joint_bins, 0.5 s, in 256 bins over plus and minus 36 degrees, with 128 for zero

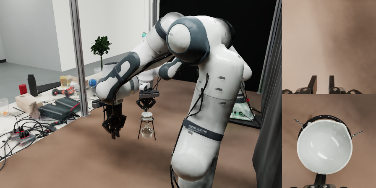R joints 24 41 32 -87 -24 121 -71, 462 1 148, 0 0 -100, 75 66 0, 1. L joints -1 -10 -18 -144 -3 135 -3, 426 383 196, 0 0 -100, -23 -97 0, 21. Camera -123 1115 757, 45 -82 -36, -87 -49 0

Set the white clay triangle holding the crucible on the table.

127 123 130 130 131 122 126 1 128 128 128 128 128 128 128 59
